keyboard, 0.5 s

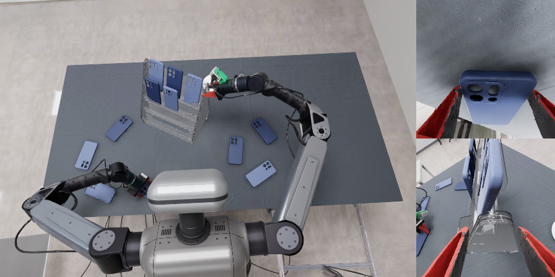R -9 852 506, -82 55 18, 39 31 87, 51. L -312 1127 115, 28 94 -19, 56 0 83, 71. Camera 1141, -1 95 32, 100 1 0

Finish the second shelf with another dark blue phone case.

R> x13 L> d7 r49 w10 i4 e3 l1 x14
